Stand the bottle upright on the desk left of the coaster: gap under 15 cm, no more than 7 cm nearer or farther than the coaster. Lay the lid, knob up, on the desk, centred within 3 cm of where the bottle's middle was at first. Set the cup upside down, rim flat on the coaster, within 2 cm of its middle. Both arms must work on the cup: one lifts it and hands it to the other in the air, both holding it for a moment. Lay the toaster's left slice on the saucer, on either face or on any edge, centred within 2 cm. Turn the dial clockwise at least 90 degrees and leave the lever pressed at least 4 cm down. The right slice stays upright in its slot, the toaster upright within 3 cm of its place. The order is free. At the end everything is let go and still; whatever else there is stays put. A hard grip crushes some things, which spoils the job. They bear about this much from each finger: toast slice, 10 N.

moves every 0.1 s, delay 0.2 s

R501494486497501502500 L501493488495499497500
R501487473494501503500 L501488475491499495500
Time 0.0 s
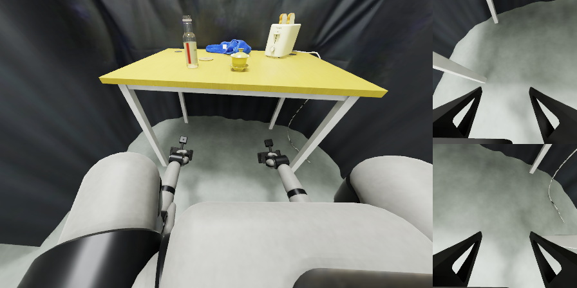C547 R583663373513568572598481501090e572606257 L442660378487566574597523497089e452605260

R504485466492501504500 L500480473491499494500
R503494477494501503500 L497492481494499496500
R501493477495501503500 L501495478493499495500
R500489471493501505500 L503491472490499494500
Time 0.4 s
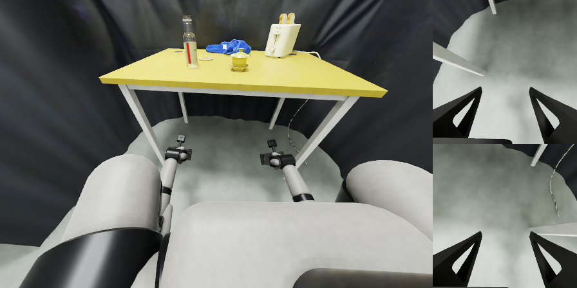C547 R584658364511574566599484501090e574608250 L441653370489574566598517497089e449606257

R503486465492501505500 L501483470489499494500
R502492479495501503500 L501490482494500496500
R499487472493501504500 L502478480493499495500
R500478459490501506500 L503465470489498492500
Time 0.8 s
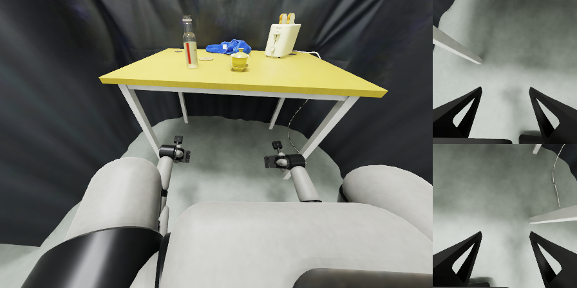C547 R585653353509580559599489500090e576608244 L442649361493583556599510497089e448606255

R502466457491501505500 L502448475491499494500
R501463460491501505500 L502445485497502495500
R497477477495500504500 L498463490497500499500
R499469484496500503500 L492461494500501501500
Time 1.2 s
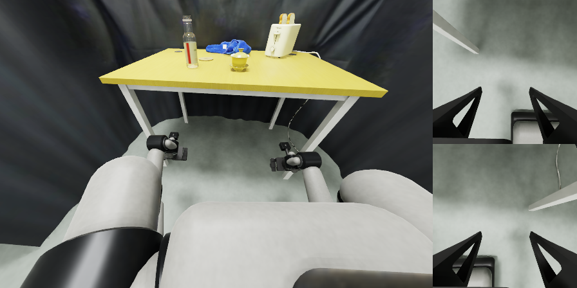C547 R586644339505587549600495499090e578608239 L444637351501589545600500498089e445604255

R498476490497500502500 L502472496497499500500
R500461488497500502500 L498462496501502499500
R500472492 L499471496499500500500
R505484496 L500481497496498501500
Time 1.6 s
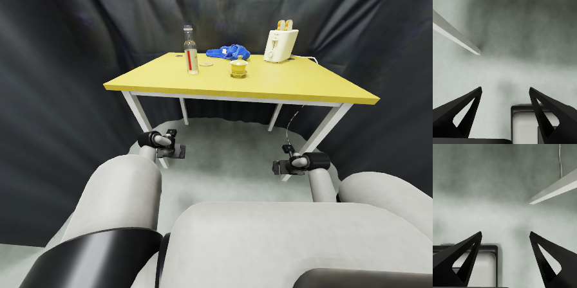C545 R585635339501590544600500499090e579601243 L443624355501589545600499498089e441594260

R501473496 L501472498499500500500
R499474495 L503473497498499500500
R500458498 L499460499502501500500
R499470499 L500470498500500500500
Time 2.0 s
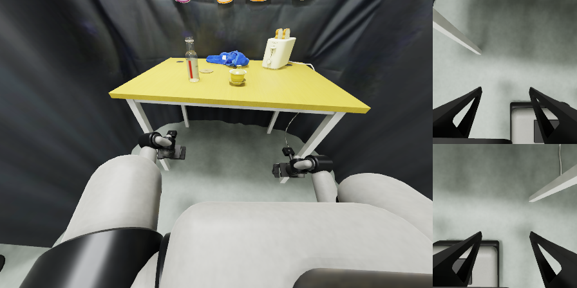C546 R588641340501590543600499498090e583603245 L444629358501590544600500498089e443598265

R499482499 L501481498497498501500
R498472499 L499471498499500500500
R498475497 L503474498498499499500
R499457502 L498460499502501500500
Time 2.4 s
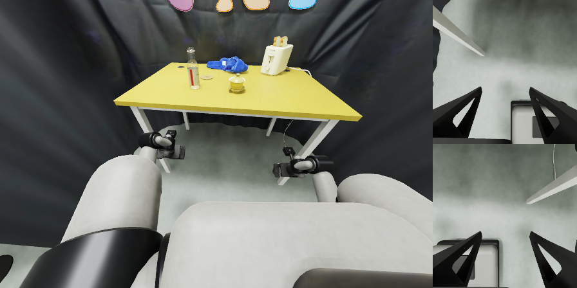C546 R589642338501591542600500499090e585602243 L446629356501590543600499499089e445597263

R500468502 L500469498498499501500
R500457503 L500460499502502500500
R499469502 L499471498499500500500
R499481502 L501482498497498501500
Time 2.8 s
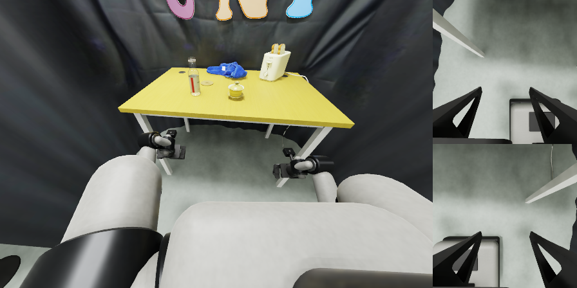C546 R589644333501591542600499499090e584606238 L445631352501590544600499498089e444600258

R499469502 L499471498499500500500
R499475497 L504473498498499499500
R499458501 L498460499502501500500
R499468502 L500469498498499501500
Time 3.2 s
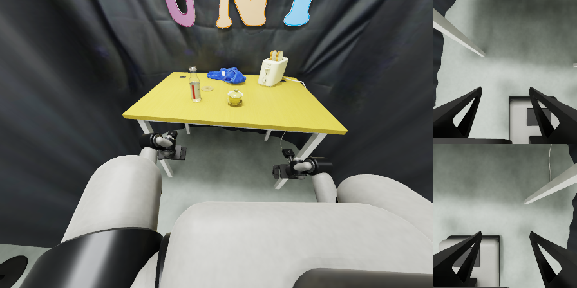C546 R585645335501591542600499498090e580605240 L441632355501590543600500498089e440600261

R499458502 L499460499502501500500
R499469502 L499471498499500500500
R499481502 L501482498497498501500
R499469502 L500471498499500500500
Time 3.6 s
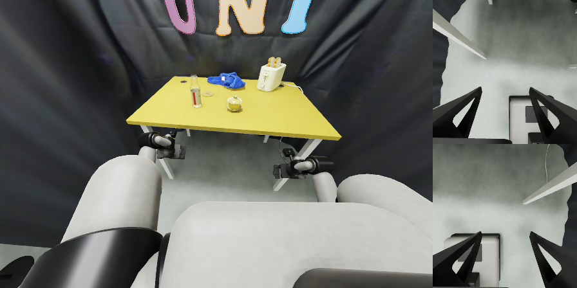C546 R590641339501591542600499499090e585603244 L446628358502589545600499498089e445598264

R499474498 L503473498498499499500
R500458501 L498460499502501500500
R500469502 L499469498498499501500
R500458502 L500461499501502500500
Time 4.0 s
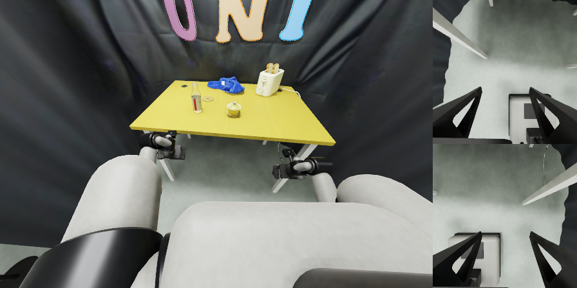C545 R586642336501591542600499499090e581602241 L442629356501590544600499498089e441597262

R498469502 L499471498499500500500
R498480502 L500482497497498501500
R499468502 L499470499500499500500
R500474498 L504473498498499499500
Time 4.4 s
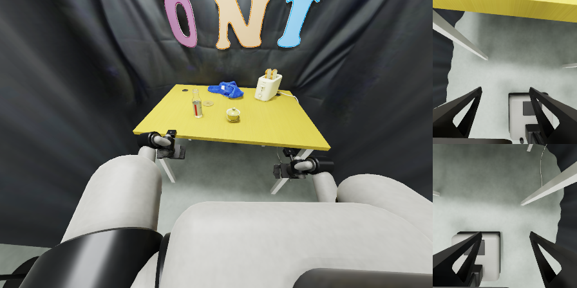C545 R586637336501590544600500498090e581598240 L441624355500590544600501498089e440592261

R500458501 L500460499502501500500
R498469502 L500469498498499501500
R499458502 L500460499501502499500
R499469502 L499471498499500500500
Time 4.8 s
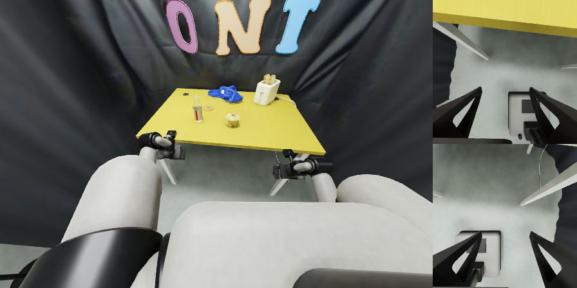C546 R590642335501591542600499499090e585602240 L447627355502589545600499498089e445597261

R499480502 L498482497497498502500
R499469502 L499470498500500501500
R499474498 L504474498498499499500
R499459501 L500461500501501499500
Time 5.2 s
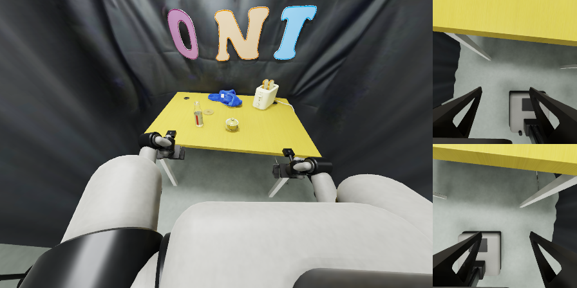C546 R588644336501591542600500499090e584603241 L445630354501590543600500499089e444598261

R499469502 L501470498498499500500
R499458502 L499460499501501500500
R500468502 L499469499500500500500
R499480502 L500481498497498501500
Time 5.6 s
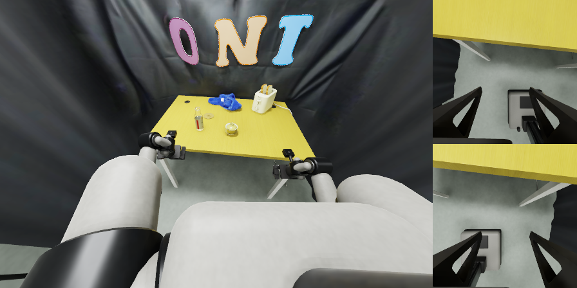C546 R589644335501591542600499499090e585604239 L445630353502590544600499498089e444599260

R499469502 L499471498499500501500
R498474498 L504473497498500499500
R499458501 L500462497503504499500
R500446502 L499454496506508498500
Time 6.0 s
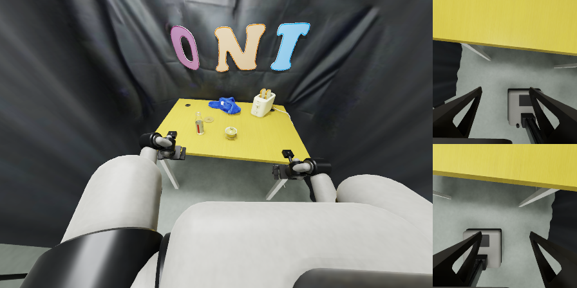C545 R588644338501591542600499498090e584604243 L445629358502590543600499497089e441598263

R499444508503498501500 L497463495508510498500
R501452512505497500500 L498482495508510498500
R501458510505496500500 L499491492506510498500
R499465518509493501500 L499489492508512497500
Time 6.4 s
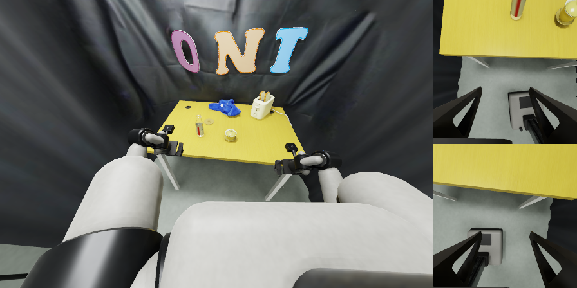C546 R586632338498589545600502500090e587602244 L443621356511585552599496486089e431593257

R498470525513490502500 L500486492511514496500e473473467
R497476529516489503500 L499488491511515497500
R497482527515489503500e527478494 L503494489510516496500
R499487525514489502500 L503493490510516496500
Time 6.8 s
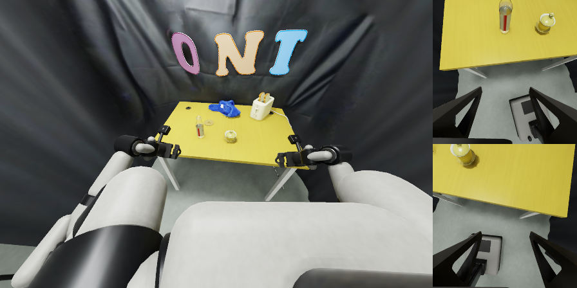C546 R586623349489580559599504513090e597597245 L443618355525575562595494469089e422586246

R501488525514490502500 L503492490510516496500
R501489523513491502500 L504492490509515496500
R501491519511492502500 L502494491508512497500
R500492516509493501500 L500497493506509497500
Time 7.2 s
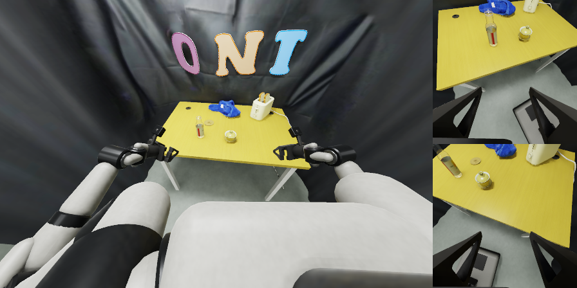C546 R585618360476565572596504529090e605590244 L444613353543562566586496448089e419582236

R500496509505496500500 L500500495503505498500
R498497507503497501500 L500498497503504499500
R499495509504497501500 L501495497504505499500
R500495509505497501500 L499496497503505499500
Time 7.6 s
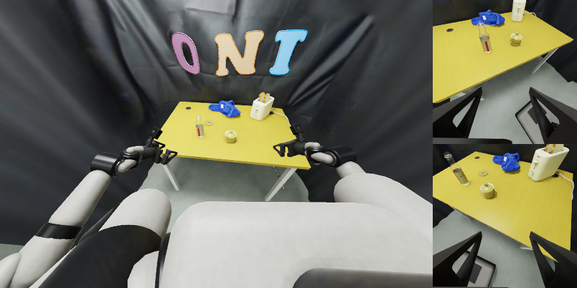C546 R585616364470558576594502535090e607588244 L444612351550556566581497441089e419582232

R499494509505497501500e506493503 L500498497503505499500
R499496508504497501500e507492503 L500498497503504499500
R499495508504497501500 L500498497503504499500
R498493508504497501500 L500497497503504499500
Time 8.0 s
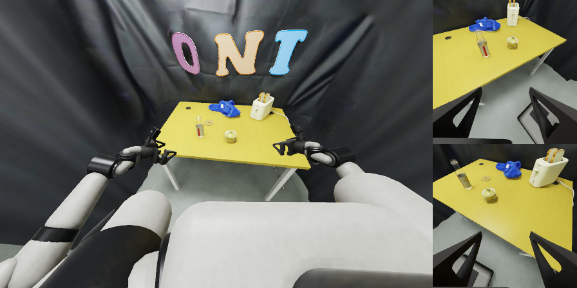C546 R585615367467553578592500539090e608587244 L444610351555552565577499436089e419582230

R498496505502498501500 L499498497501503499500
R500497503 L500499498
R500498501
R499498501
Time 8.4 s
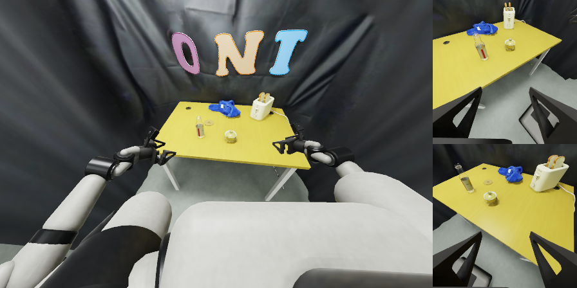C546 R585614369464550579591501541090e608586245 L443609350557550565575500434089e419582230

R499498501
R499498501
R500498501
R500498501
hold
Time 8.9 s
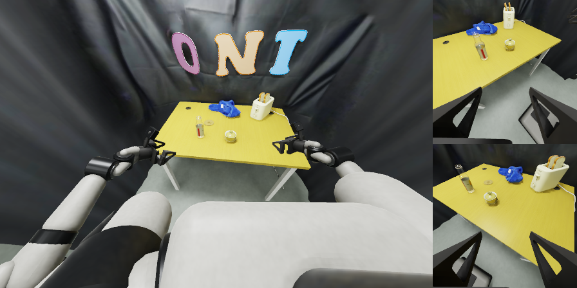C546 R584614369464550579591501541090e608586246 L443610350558550564574500433089e419582230

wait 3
B505499500
B510499500
B515498500
B518497500
B519497500
B519497500
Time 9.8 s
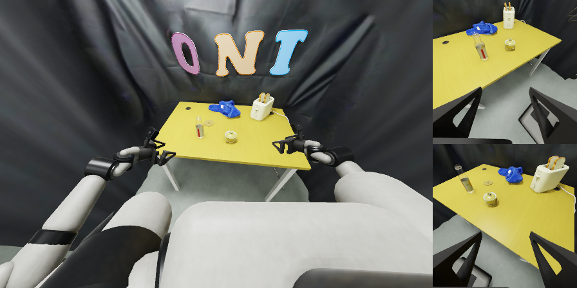C546 R584614370464550579591501541090e609586247 L444610351558550564574500433089e420582231

B519497500
B519497500
B519497500
B519497500
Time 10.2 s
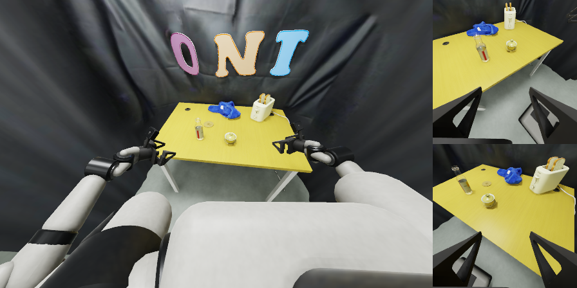C546 R585613369464550579591501541090e609585245 L444609351558550564574500433089e420581230

B519497500
B519497500
B519497500
B519497500
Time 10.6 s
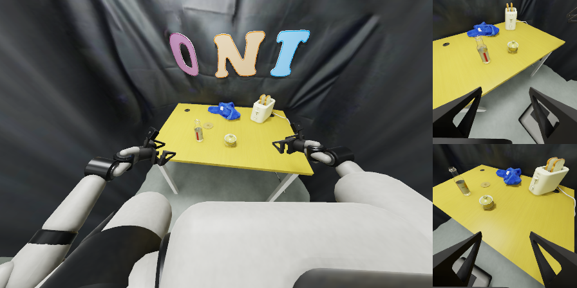C546 R585615370464550579591501541090e609587246 L444611350558550564574500433089e420583230

B519497500
B519497500
B519497500
B519497500
